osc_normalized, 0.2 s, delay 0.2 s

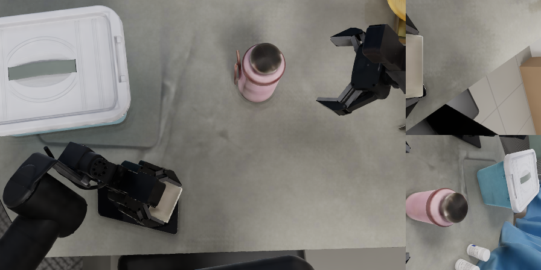R 413 -221 205, 28 73 -62, 93 -36 0, 107. L 225 79 60, -35 -58 -74, -87 50 1, 73. Camera 158 17 1092, 18 -2 -98, -12 -99 0

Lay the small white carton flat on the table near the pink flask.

[0.000, 0.000, 0.000, 0.000, 0.000, 0.000, -1.00, 0.060, -0.168, 0.010, -0.003, 0.006, 0.098, 0.39]
